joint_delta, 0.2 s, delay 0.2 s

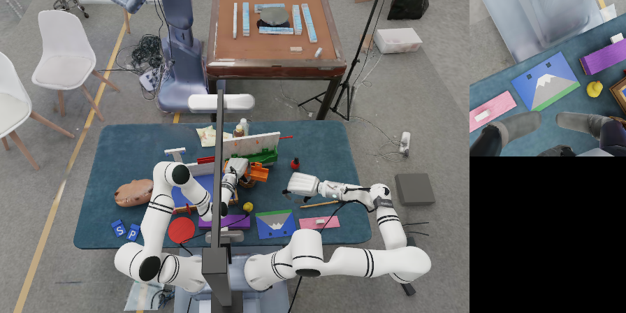R joints -9 -60 87 -95 -24 -65 -91, 254 -262 289, -20 21 -96, 44 89 10, 13, tips 3 99 117, -12 114 148, -15 79 83, -30 81 74, -49 81 77. L joints -114 -87 -10 -106 -22 76 23, 394 -105 233, -4 -67 -74, 99 -14 7, 5, tips 1 96 113, 26 106 140, 27 71 84, 38 80 72, 51 86 60. Camera -151 -24 1290, 52 -2 -85, -4 -100 0

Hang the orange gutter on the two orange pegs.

R467505494543512524533508t500500500i500499500r500500500 L415389456723335552589495t500500501i500500500m500500500
